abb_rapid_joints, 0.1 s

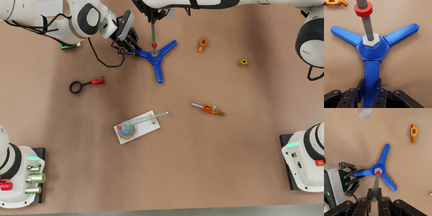R joints 46 28 6 -83 -3 112 84, 445 9 260, 2 -1 -100, -52 -86 0, 13. L joints 4 53 -42 -109 -14 155 103, 468 83 17, -23 -55 -81, -93 38 0, 26. Camera -185 -6 1067, 34 0 -94, -5 -100 -2
T_ROB_R: MoveAbsJ [45.7,28.4,5.5,-83.3,-3.3,112.1,83.9], vmax, fine, tool0;
T_ROB_R: g_MoveTo 13.1;
T_ROB_L: MoveAbsJ [4.0,52.6,-41.9,-109.3,-14.2,155.0,102.9], vmax, fine, tool0;
T_ROB_L: g_MoveTo 26.4;

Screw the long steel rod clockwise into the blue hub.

T_ROB_R: MoveAbsJ [49.9,27.2,0.6,-85.5,0.9,113.5,121.2], vmax, fine, tool0;
T_ROB_R: g_MoveTo 0.6;
T_ROB_L: g_MoveTo 0.3;
